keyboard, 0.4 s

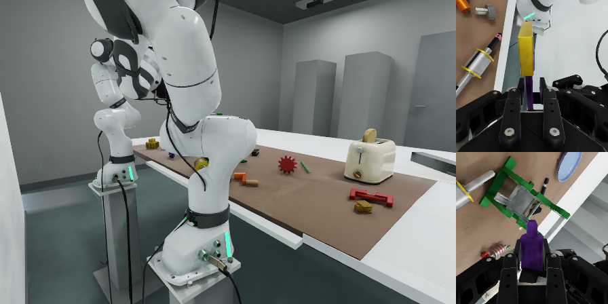R -196 30 1055, 54 58 62, -10 -68 72, 30. L -165 19 1045, -12 77 -62, -53 -58 -62, 25. Camera 327, 0 22 98, 100 0 0

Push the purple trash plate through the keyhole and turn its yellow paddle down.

R> x30 L> a1 x2
